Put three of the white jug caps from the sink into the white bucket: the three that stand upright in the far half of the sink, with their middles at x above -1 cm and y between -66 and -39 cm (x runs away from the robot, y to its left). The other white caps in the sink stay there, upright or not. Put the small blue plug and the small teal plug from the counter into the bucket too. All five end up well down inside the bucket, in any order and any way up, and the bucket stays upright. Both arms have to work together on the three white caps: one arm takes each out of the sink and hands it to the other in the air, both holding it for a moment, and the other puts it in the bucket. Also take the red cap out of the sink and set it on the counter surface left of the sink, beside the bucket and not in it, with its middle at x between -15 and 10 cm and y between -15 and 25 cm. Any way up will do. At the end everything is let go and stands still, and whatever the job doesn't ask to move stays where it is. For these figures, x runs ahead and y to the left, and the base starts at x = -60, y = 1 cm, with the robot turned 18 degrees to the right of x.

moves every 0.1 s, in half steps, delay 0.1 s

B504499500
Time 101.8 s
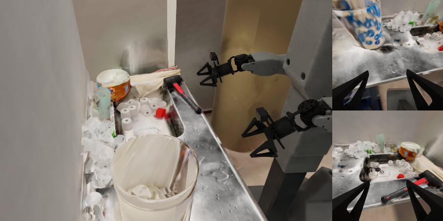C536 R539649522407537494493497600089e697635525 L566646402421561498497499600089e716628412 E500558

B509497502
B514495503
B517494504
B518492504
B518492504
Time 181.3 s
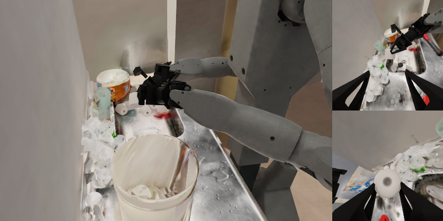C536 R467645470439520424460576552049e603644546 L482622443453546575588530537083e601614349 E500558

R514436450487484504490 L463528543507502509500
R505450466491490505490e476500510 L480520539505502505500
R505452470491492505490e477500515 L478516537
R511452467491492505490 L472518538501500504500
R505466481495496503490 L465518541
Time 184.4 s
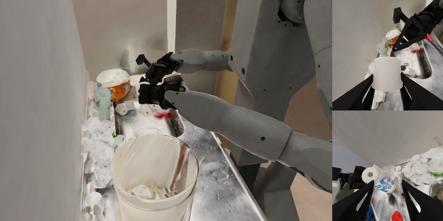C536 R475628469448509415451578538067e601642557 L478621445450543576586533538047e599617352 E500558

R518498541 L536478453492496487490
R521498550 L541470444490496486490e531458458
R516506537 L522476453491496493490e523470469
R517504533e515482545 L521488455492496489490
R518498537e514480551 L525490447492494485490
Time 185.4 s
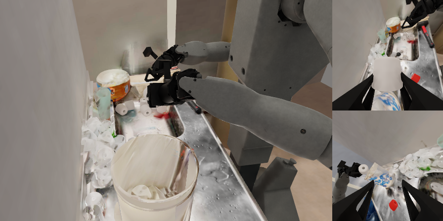C536 R482626485448510415451578539067e608636574 L489613420456562565589520541047e608599336 E500558

R505500519e505486531 L494504436489492490490
R502502510 L497504439489494490490
R501498504 L500506435490494486490
L496506420488492484490
L494502438492494489490
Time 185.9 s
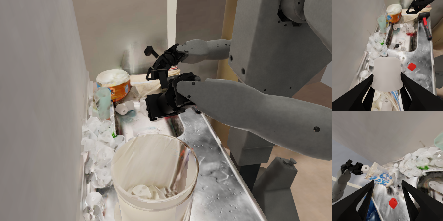C536 R482627488448510415451578539067e609634578 L490615404462572558589511545047e609589330 E500558

L493500440491494491490
L494504434490494486490
L496506420488494484490
Re496496512 L492500436491494491490
Re496494512 L497512443489496490490
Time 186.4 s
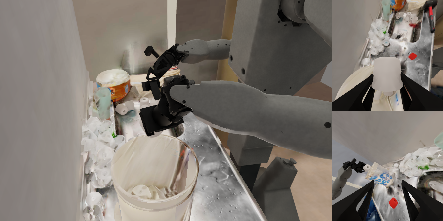C536 R483626488448510415452578539067e609634578 L488616388467580550587505548047e609581327 E500558

L503528442486498486490
L501534431482496483490
L494516446487496492490
L498524459487500494490
L508546463483502489490
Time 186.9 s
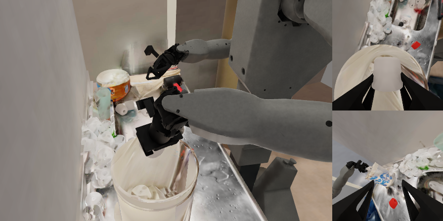C536 R482626488448510415451578539067e609633579 L489623375476588540587501549047e607578325 E500558

L510562459480502487490
L502538472487502492490
L501542484489506494490
L499552482485508496490
L501564478483508493490
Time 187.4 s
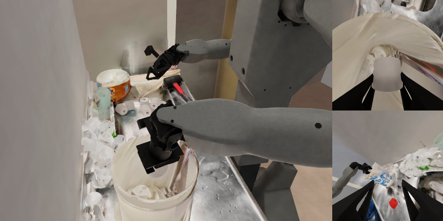C536 R483626488448510415451578539067e609633579 L491636367485595527589501546047e605579326 E500558

L502546490491506494490
L493546495492512497490
L485548492492516499490
L479542491494514501490
L488538498496510499490
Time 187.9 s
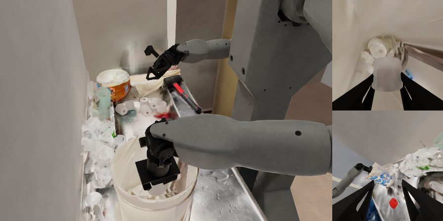C536 R483626488448510415451578539067e609633579 L491650364491598519593502536047e601584328 E500558

L490530496496508497490
L492516497
L490510498500506502490
L490512500500508502490
L490514498500506500490
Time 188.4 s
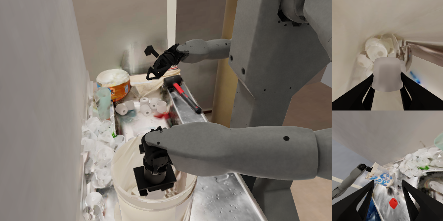C536 R483626488448510415451578539067e609633579 L489656363493598518596502529047e598587330 E500558

L491516503500506500490
L492514501500506500490
L492512501500506500490
L492510501
L494506501
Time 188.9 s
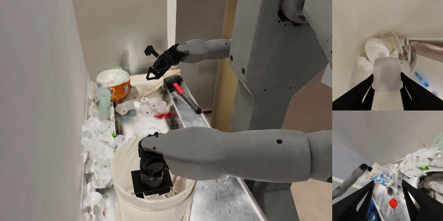C536 R483626488448510415451578539067e609633579 L487660363494598518597502524047e596589331 E500558

hold
hold
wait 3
L500506500500504500490
L500512500
L498512500
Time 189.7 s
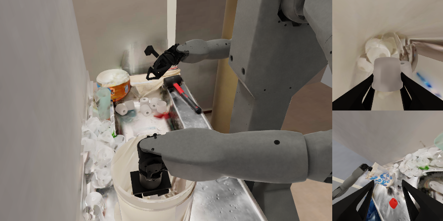C536 R483626488448510415451578539067e609633579 L487661363494598518597502523047e595590332 E500558

L498514502498502500490
L498514500
L498512502500504500490
L496512501
L496514499500502500490
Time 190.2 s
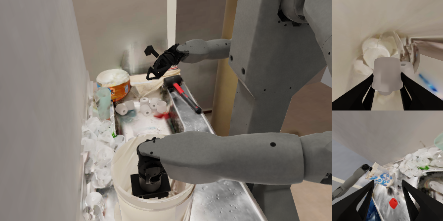C536 R483626488448510415451578539067e609633579 L487664363495598517598502520047e594591333 E500558

L496512499500502500490
L496512501498504502490
L496514499
L496512501
L498512500500502500490
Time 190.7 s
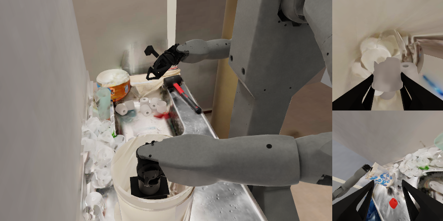C536 R483626488448510415451578539067e609633579 L486667363495599516598502518047e593593334 E500558

L498514500500504500490
L496514501
L496512501500502500490
L496512501500504500490
L496512499
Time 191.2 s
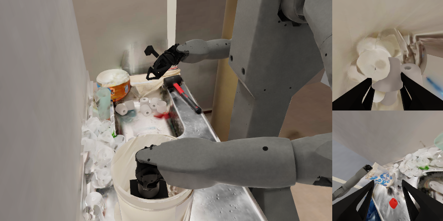C536 R483626488448510415451578539067e609633579 L486671363496599516599502515047e592594335 E500558

L496506499
hold
hold
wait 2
L500500500500500500518
L500500500500500500518
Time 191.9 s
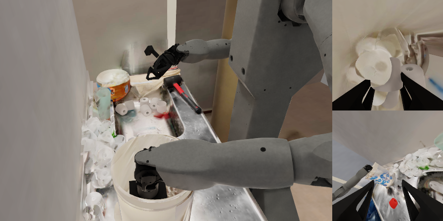C536 R483626488448510415451578539067e609633579 L485672363496599516599502514047e592595335 E500558

L500502500500500500516
hold
hold
hold
hold
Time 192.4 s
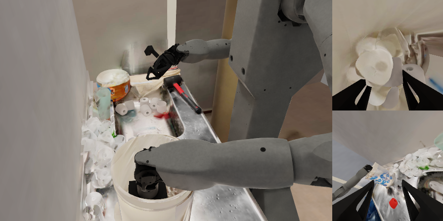C536 R483626488448510415451578539067e609633579 L485672363496599516599502514063e592595335 E500558

L506476501500494500500
L512450502500488500500
L524420502502476500500
L532400491500466500500
L537396496504466499500
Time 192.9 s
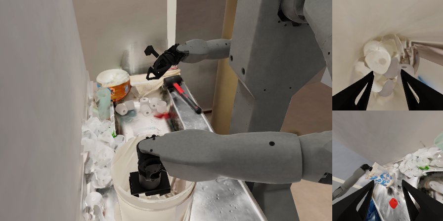C536 R483626488448510415451578539067e609633579 L487661364493598517596502527063e595591332 E500558

L536400506508470501500
L515400519517478507500
L502400527523486510500
L492400527526488512500
L489402531526490514500
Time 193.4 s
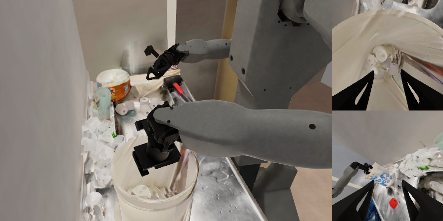C536 R483626488448510415451578539067e609633579 L489633369483594530588501547063e604580326 E500558

L497404534522492512500e517488495
L502406537517494507500e511488496
L511428536510498504500
L514448528
L506468511
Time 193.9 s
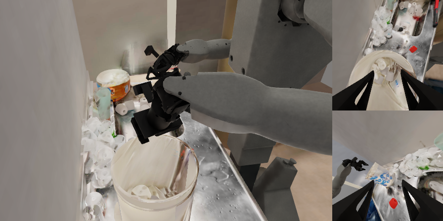C536 R483626488448510415451578539067e609633579 L488611377473586543585500552063e606576325 E500558

L502484502
L502494500
hold
L502496498
L500496498
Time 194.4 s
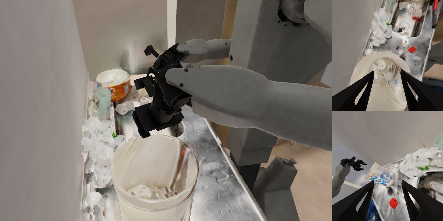C536 R483626488448510415451578539067e609633579 L489609378473586543585501552063e607575324 E500558

hold
hold
hold
hold
hold
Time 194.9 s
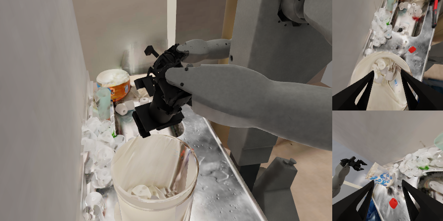C536 R483626488448510415451578539067e609633579 L489609378473586543585501552063e607575324 E500558

hold
hold
hold
hold
hold
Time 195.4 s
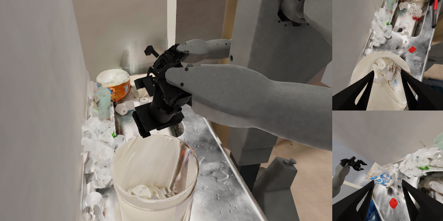C536 R483626488448510415451578539067e609633579 L489609378473586543585501552063e607575324 E500558

hold
hold
hold
hold
hold
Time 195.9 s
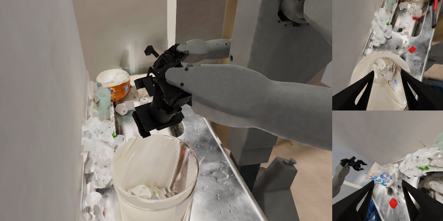C536 R483626488448510415451578539067e609633579 L489609378473586543585501552063e607575324 E500558

done
